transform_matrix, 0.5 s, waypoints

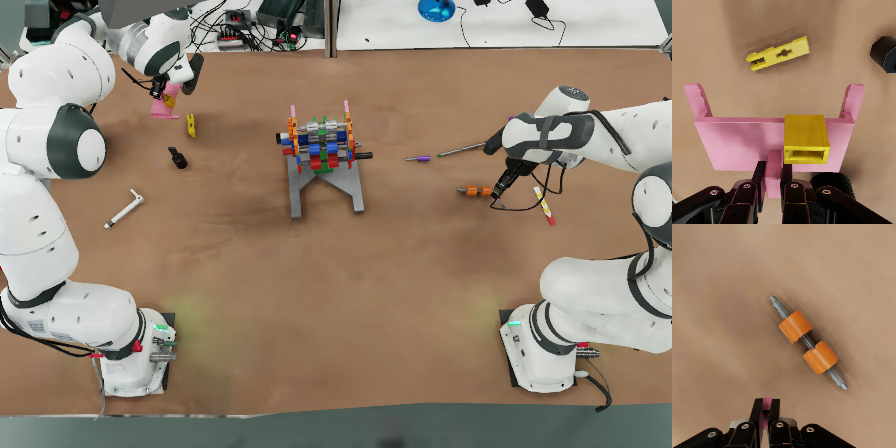R 370 -455 94, -21 20 -96, 69 -66 -29, 10. L 680 522 165, 5 43 -90, -99 12 0, 13. Camera -177 3 1172, 39 0 -92, -1 -100 0
right matrix: 0.690 0.694 -0.205 0.370 0.724 -0.661 0.198 -0.455 0.002 -0.285 -0.958 0.094; gripper: 0.010
left matrix: -0.106 -0.993 0.050 0.680 -0.893 0.117 0.434 0.522 -0.437 0.002 -0.899 0.165; gripper: 0.013

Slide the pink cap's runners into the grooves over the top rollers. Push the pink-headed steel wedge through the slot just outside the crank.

right matrix: 0.473 0.860 -0.190 0.417 0.763 -0.293 0.576 -0.289 0.440 -0.417 -0.795 0.178; gripper: 0.000
left matrix: -0.494 -0.841 0.221 0.657 -0.768 0.542 0.342 0.353 -0.407 -0.001 -0.913 0.280; gripper: 0.000
